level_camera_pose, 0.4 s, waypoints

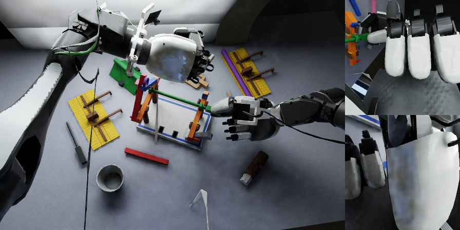R 101 634 286, -93 3 36, -2 -100 1, 12, tips 23 91 78, 27 57 84, 23 74 8, 40 72 -2, 58 70 -13. L 38 544 402, 32 86 41, 87 -9 -48, 90, tips 30 -132 70, 34 -18 82, 15 -76 6, 30 -74 -6, 46 -72 -18. Camera 744, 0 92 40, 100 0 0
R525658321407503536498400501012t500500500i500500500m500500500r500500500l500500500 L509636351532586541587491452090t500500500i500500500m500500500r500500500l500500500

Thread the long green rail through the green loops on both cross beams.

R522658322407502536498400502000 L509636350532586541587491452096t500501500i500499500
